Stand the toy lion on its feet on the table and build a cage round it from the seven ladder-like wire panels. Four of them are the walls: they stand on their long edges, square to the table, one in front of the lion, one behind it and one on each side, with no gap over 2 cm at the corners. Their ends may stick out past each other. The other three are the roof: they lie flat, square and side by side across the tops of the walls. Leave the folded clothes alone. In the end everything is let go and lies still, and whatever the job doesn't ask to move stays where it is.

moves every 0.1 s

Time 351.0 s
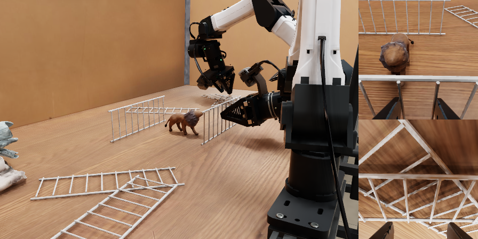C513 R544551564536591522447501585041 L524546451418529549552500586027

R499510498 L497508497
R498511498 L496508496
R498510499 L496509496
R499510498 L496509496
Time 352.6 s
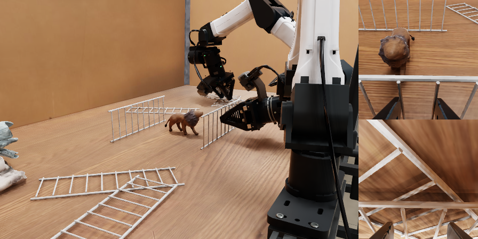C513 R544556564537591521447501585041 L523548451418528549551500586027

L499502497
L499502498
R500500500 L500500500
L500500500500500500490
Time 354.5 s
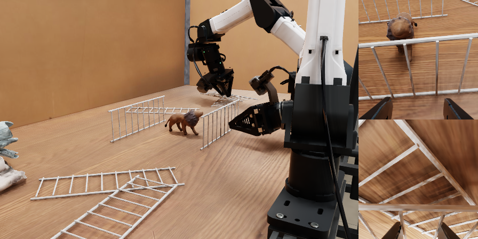C513 R543553560537591518446505584027 L529549444419532549554509584041

R478466475496497512490 L503468485511498495500
R480469475494497514490 L495474481508497492500
R482474475491496515490 L487480474502497491500
R484478475489496514490 L487480474502498489500
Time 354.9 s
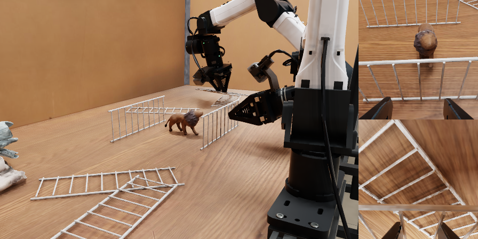C513 R538548554527595512444506583027 L526541436419535547551505586041

R481477471486494517490 L485482474500499483500
R479477468484493519490 L485488471495500479500
R483477475488494516490 L491493481497501483500
R482476474487494518490 L493496483497503481500
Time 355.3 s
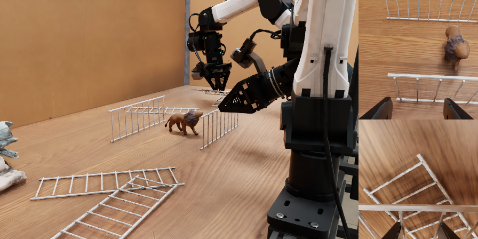C513 R534547546515599499440510579027 L520536427424550542548499588041

R481476470485493519490 L490500475491504480500
R478475465482492522490 L484497468490503477500
R475472462481492524490 L486497470491505475500
R480474472487494519490 L496500484494507481500
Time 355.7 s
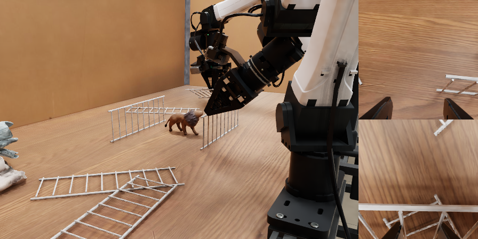C513 R530547538503599484435514575027 L512536416433567532543500590041

R479473471486494520490 L498499487494509481500
R478473468485493521490 L494498483492508479500
R481474473488494518490 L495492491497507484500
R479472470487494520490 L495487496500509484500
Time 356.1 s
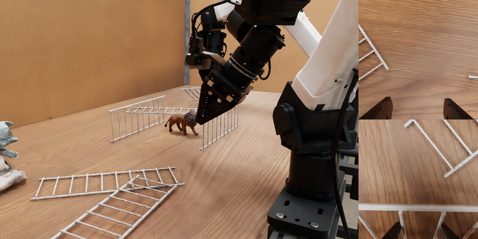C513 R525545530490595469430515569027 L507538405449583522541502591041

R477471466486493522490 L491488488497509482500
R480472472488494519490 L492488492499508486500
R478472470487494521490 L491488495500510485500
R476472466486493522490 L489490488497510482500
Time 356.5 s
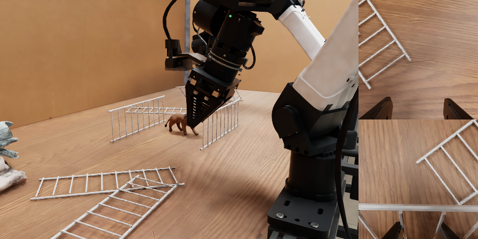C513 R521544523480588456425516565027 L502538397465593513540502592041

R479473471488494519490 L490490493499509486500
R476472470487494521490 L488490494500510486500
R476472467485494523490 L485491488499509484500
R480475472488495520490 L486491493500508489500
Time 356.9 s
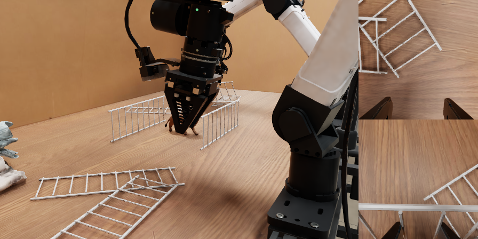C513 R518542516472579445421514560027 L498538389482598506539502592041

R478476469486495521490 L484491492500509488500
R476476467484495523490 L482491486498508485500
R480478473487496520490 L482492491500506490500
R478481468486495520490 L481493490500507490500
